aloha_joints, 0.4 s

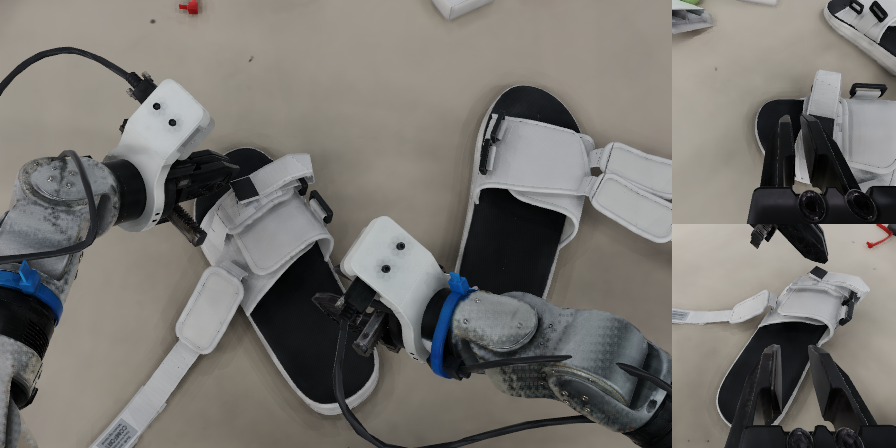R joints -50 -44 37 -19 65 49 -5, 316 9 75, 51 68 -53, 80 -60 0, 24. L joints -82 45 -78 49 -70 16 -43, 436 96 81, 48 -64 -60, -79 -61 2, 7. Camera 83 28 661, 45 -4 -89, -8 -100 0
[-1.433, 0.790, -1.370, 0.862, -1.223, 0.276, -0.745, 0.08, -0.872, -0.760, 0.651, -0.324, 1.140, 0.850, -0.083, 0.29]

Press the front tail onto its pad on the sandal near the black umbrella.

[-1.415, 0.800, -1.377, 0.825, -1.215, 0.271, -0.720, 0.09, -0.778, -0.661, 0.797, -0.184, 0.933, 0.688, -0.028, 0.28]
